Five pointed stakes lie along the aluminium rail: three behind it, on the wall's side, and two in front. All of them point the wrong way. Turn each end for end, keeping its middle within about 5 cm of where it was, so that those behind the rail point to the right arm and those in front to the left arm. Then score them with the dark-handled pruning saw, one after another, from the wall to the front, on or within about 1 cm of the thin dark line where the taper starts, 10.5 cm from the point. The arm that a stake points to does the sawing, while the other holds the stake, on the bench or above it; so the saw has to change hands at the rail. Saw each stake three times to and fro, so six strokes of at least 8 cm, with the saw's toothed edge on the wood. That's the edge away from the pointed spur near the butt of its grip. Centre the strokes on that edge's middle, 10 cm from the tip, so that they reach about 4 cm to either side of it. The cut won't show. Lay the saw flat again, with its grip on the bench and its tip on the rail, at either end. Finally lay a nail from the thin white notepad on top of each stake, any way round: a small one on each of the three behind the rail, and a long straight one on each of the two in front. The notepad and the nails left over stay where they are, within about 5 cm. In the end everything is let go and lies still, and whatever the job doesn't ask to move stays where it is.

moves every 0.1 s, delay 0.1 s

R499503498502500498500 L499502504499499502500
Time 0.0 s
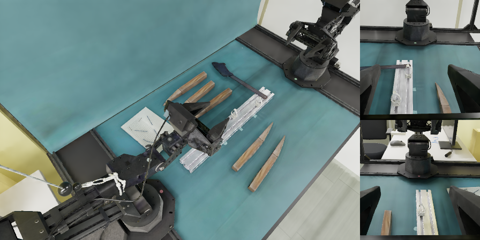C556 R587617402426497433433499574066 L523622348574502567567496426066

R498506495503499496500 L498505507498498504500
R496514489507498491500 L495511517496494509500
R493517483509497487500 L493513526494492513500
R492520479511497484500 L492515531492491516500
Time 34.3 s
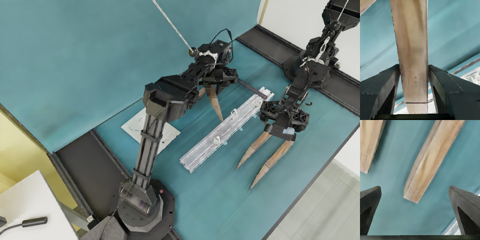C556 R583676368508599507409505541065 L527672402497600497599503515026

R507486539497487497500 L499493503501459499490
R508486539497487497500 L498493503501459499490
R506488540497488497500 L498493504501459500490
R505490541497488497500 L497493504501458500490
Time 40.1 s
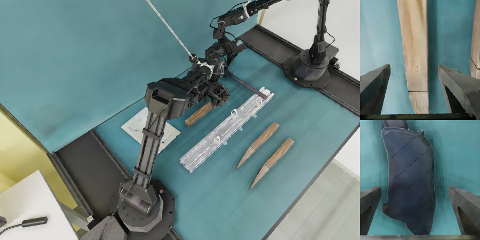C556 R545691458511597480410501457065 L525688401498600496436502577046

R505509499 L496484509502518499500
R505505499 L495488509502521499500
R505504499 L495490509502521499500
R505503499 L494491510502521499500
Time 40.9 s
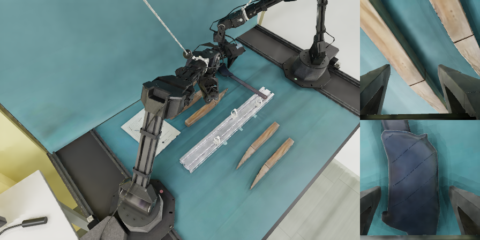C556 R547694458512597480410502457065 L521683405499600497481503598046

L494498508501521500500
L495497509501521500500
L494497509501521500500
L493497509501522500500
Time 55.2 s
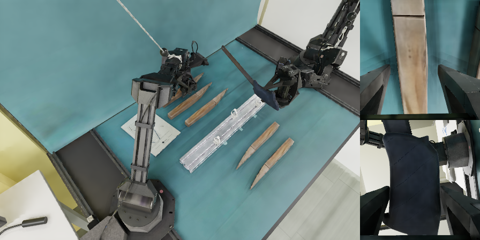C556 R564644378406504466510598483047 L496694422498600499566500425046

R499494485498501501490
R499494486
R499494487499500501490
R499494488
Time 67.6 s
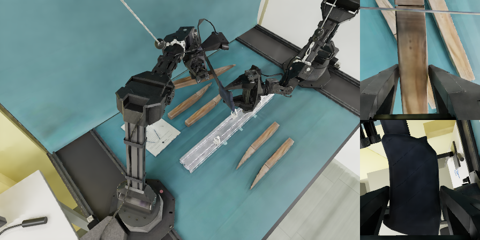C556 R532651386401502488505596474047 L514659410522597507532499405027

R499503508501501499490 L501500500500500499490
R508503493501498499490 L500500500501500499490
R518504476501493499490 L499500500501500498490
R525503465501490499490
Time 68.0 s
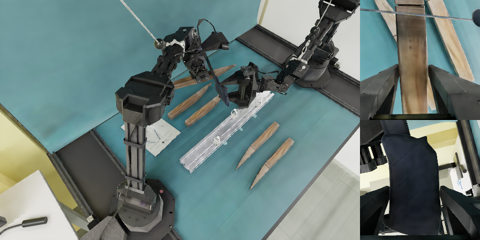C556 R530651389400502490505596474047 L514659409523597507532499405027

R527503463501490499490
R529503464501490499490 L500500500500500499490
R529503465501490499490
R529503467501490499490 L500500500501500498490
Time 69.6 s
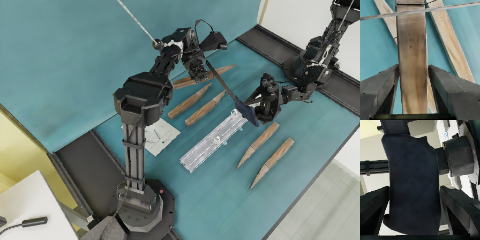C556 R547649367405504470511597477047 L514659410526596508532499405027

R504486498
R503485498
R503486498
R503489498
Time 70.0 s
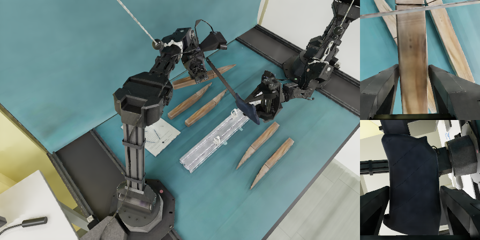C556 R547646367405504470511597477047 L514659410526596508532499405027

R503492498
R503493498
R503493498
R503495498
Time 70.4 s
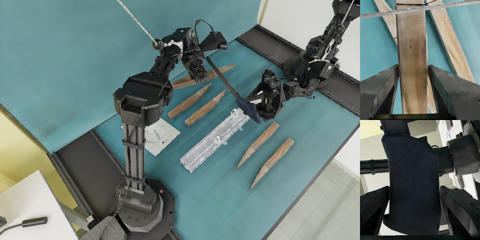C556 R547645367405504470511597477047 L514659410526596508532499405027

R503497498
R501499499
hold
hold
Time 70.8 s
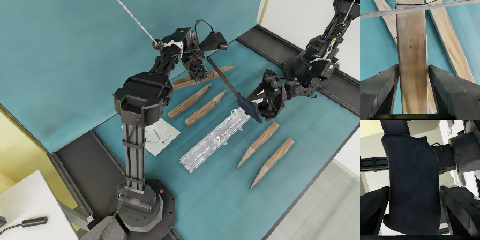C556 R548644367405504469511597477047 L514659410526596508532499405027

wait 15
R508499502 L495503504500497500490
R515498505 L491506507500495500490
R528498508 L485513512499490501490
R537501511 L479519516498486501490
R536503510 L480522515498487502490
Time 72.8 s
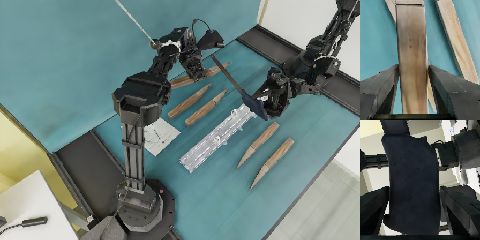C556 R553642368405503469511596475047 L511660412526596511539500408027

R530505508501500499490 L477525517498485502490
R524507508 L474527519498483502490
R515508507 L481523514497488502490
R508507504 L480527513497488502490
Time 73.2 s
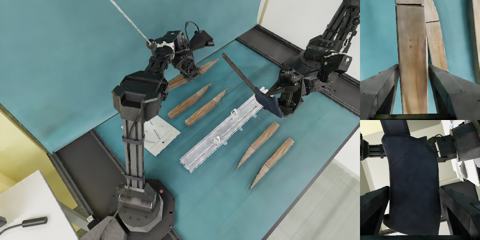C556 R563641370405502468511596474047 L503666418522597514554500416027

R503507504 L480530516498487502490
R502507503 L486523513499490501490
R502507503 L491530508499494501490
R502507503 L496535505500497501490
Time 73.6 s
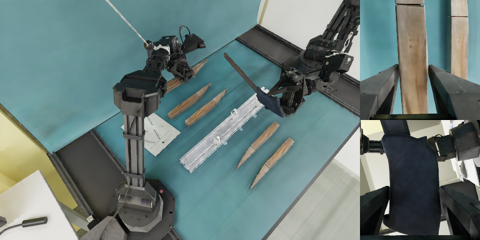C556 R564642370405503469511596474047 L497673422518597515564500424027

R501505502 L499540502
R501504501 L499537500
R501504500 L499531500
R500503500 L500527499
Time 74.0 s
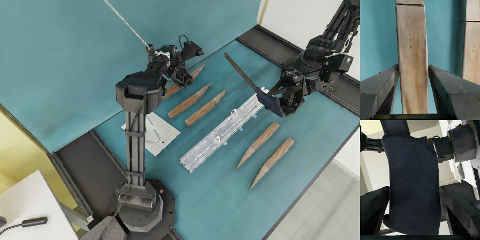C556 R564643371405503469511596476047 L496683423518597516566501425027

L500524498
L500521498
L500518499
L500517498
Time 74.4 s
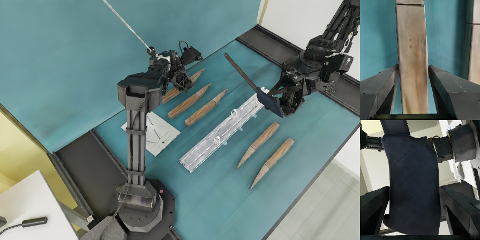C556 R564643371405503469511596476047 L496688423518597516566501425027

L500516498
L500516498
L500516498
L500513498
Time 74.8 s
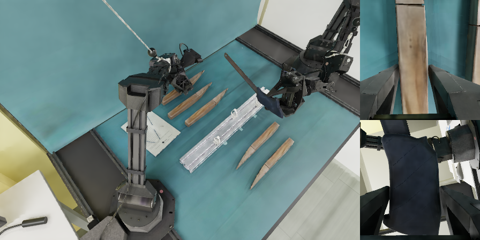C556 R564643371405504469512596476047 L496691423518597516566501425027

L500510498
L500509497
L500509498
L500509498
L500508498
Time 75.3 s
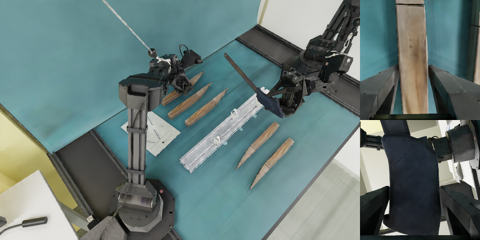C556 R564643371405504469512596476047 L496692423518597516566500425027

L500505499
L500503499
L500503498
hold
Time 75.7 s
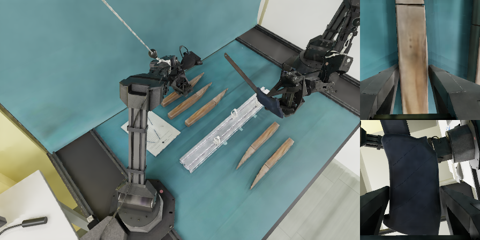C556 R564643371405504469512596476047 L496694422517597515566500425027

hold
hold
hold
L500500499499500500520
L500500499499500500520
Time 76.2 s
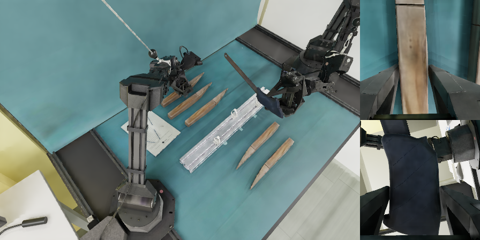C556 R564643371405504469512596476047 L496694422517597515566500425028

L500500500500500500517
hold
hold
hold
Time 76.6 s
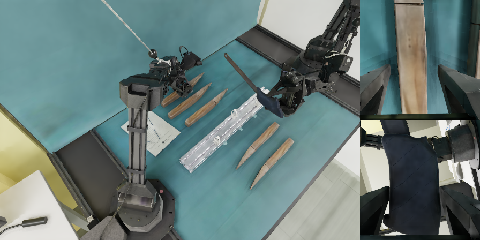C556 R564643371405504469512596476047 L496694422517597515566500425046

hold
L500496500
L500491500
L499480499
L499470499
L506461493498499503500
L514459489496499505500
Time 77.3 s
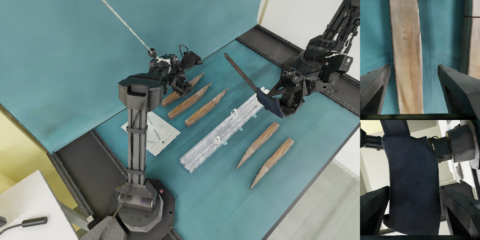C556 R564643371405504469512596476047 L496691420516598512566498425046

L521465485495501507500
L525473485496502507500
L521479488497501507500
L516481492498501505500
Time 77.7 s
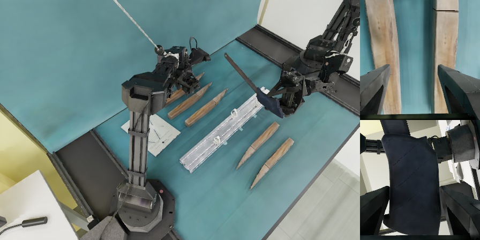C556 R564643371405504469512596476047 L501683414508600503567497426046

L512482494499500504500
L510484496500500503500
L508487499
L508487499501500501500
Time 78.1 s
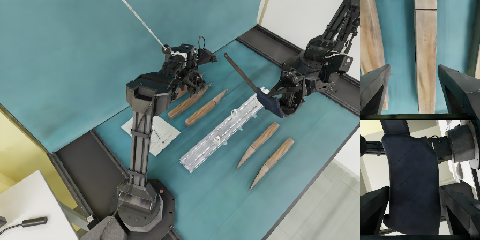C556 R564643371405504469512596476047 L504681411503600499567498425046

L508487499501500502500
L509486498501500502500
L510487497500501503500
L509488498
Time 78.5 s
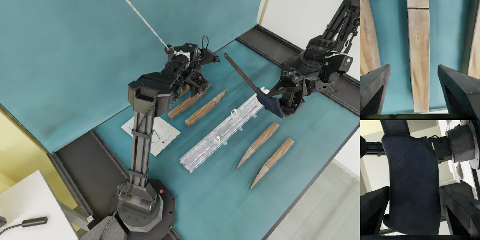C556 R564643371405504469512596476047 L505680410500600497567498425046

L507490500
L504492502
L503492503
L503493503
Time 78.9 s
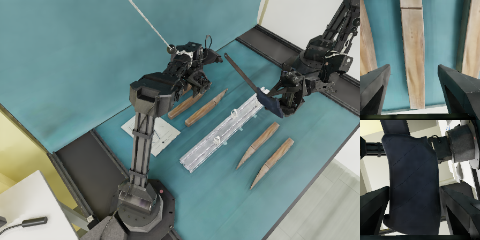C556 R564643371405504469512596476047 L507679409498600497566499425046

L503494502
L502495501
L501496500
L501497500
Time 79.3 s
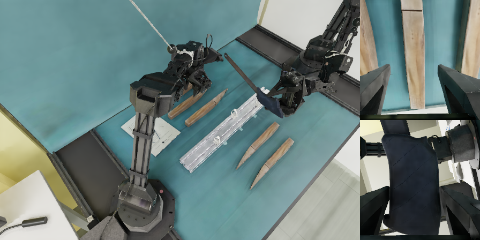C556 R564643371405504469512596476047 L507678409498600497566499425046

L501497501
hold
hold
hold
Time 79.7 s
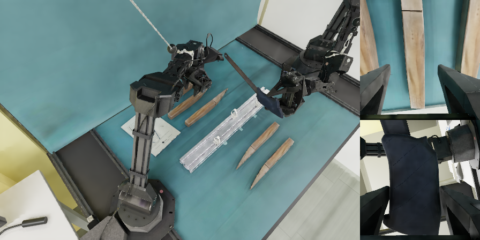C556 R564643371405504469512596476047 L507677410498600498566500425046

hold
L496510497
L493520494
L491528493
L491529493
L492527494
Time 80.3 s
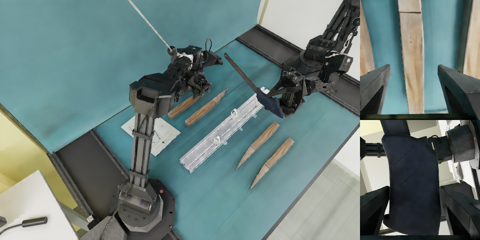C556 R564643371405504469512596476047 L507682408499600500566500425046

L491525495
L491524495
L491521495
L491521495497499501500
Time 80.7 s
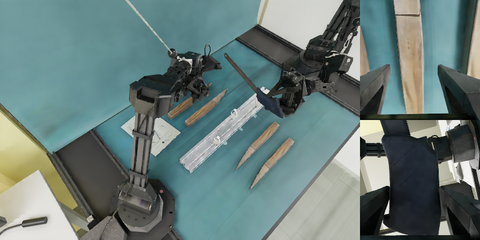C556 R564643371405504469512596476047 L507686408499600501566501425046

L492521496497499501500
L492522496497499501500
L492521496497499501500
L492521496497499501500
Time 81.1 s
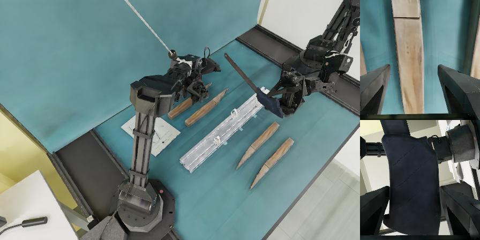C556 R564643371405504469512596476047 L507689408500600501566501425046

L492518496497499502500
L492515496497499502500
L492514495497499501500
L493513495497499501500
